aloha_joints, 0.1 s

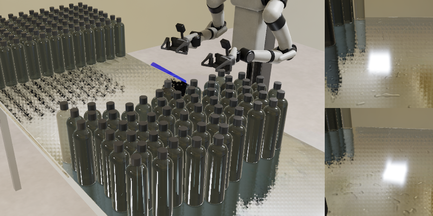R joints 37 35 -4 -148 13 9 7, 471 -141 122, 98 20 1, 20 -98 -1, 89. L joints 40 18 -10 -147 -3 13 6, 479 146 118, 100 -4 0, -4 -100 0, 89. Torso joints 692. Base. Camera 1748 1311 810, -57 -67 -47, -76 65 0
[0.703, 0.312, -0.166, -2.567, -0.048, 0.229, 0.109, 0.99, 0.651, 0.602, -0.077, -2.584, 0.234, 0.151, 0.127, 0.99, 0.692, 0.000, 0.000, 0.000]

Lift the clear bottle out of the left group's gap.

[0.703, 0.313, -0.166, -2.568, -0.048, 0.229, 0.109, 0.99, 0.651, 0.602, -0.077, -2.585, 0.234, 0.151, 0.127, 1.00, 0.692, 0.010, 0.000, 0.001]
